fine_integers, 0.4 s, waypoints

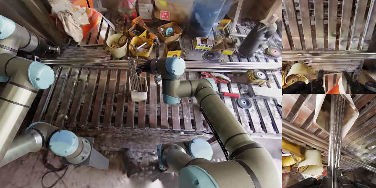R 413 -14 309, 52 50 -69, -65 76 6, 7. L 373 401 427, 49 2 -87, -1 100 1, 33. Camera -155 -41 1014, 49 1 -87, 5 -100 1
41303,-1413,30939,-7997,22314,4158,718,37288,40146,42701,-105,26314,193,3312

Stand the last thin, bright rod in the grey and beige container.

41726,-1596,24258,-8187,22806,4087,19,37278,40163,42714,-98,26339,174,3368
